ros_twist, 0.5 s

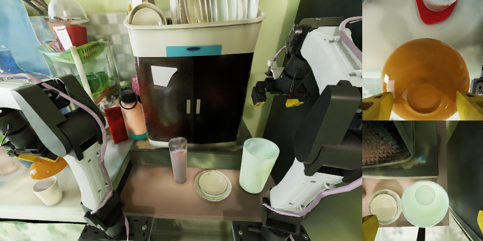R 272 -270 386, 45 2 -89, 2 -100 -1, 94. L 104 467 277, 17 4 -98, 2 -100 -4, 61. Camera -247 -6 633, 85 8 -52, 7 -100 -4

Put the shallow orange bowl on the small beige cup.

right_twist: {linear: {x: 0.000, y: 0.000, z: 0.000}, angular: {x: 0.00, y: 0.00, z: 0.00}}
right_gripper: {position: 0.094}
left_twist: {linear: {x: -0.023, y: 0.066, z: -0.074}, angular: {x: -0.01, y: 0.00, z: 0.04}}
left_gripper: {position: 0.056}
